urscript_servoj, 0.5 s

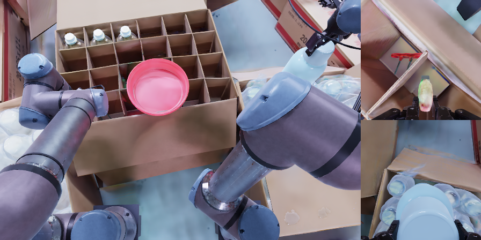R joints 51 -74 84 -100 -90 123, 552 -497 596, 0 0 -100, 31 -95 0, 80. L joints 93 -87 127 -129 -91 -51, 417 369 423, 0 0 -100, -81 58 0, 22. Camera 36 -1 1291, 36 -2 -93, -3 -100 1
servoj([0.8815, -1.2938, 1.4593, -1.7416, -1.5647, 2.1497]) # right
rq_move(21) # right
servoj([1.6150, -1.5129, 2.2113, -2.2589, -1.5822, -0.8951]) # left
rq_move(191) # left

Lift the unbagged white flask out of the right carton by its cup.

servoj([0.8861, -1.3260, 1.3741, -1.6281, -1.5646, 2.1547]) # right
rq_move(102) # right
servoj([1.6165, -1.4498, 2.2503, -2.3632, -1.5732, -0.8933]) # left
rq_move(147) # left
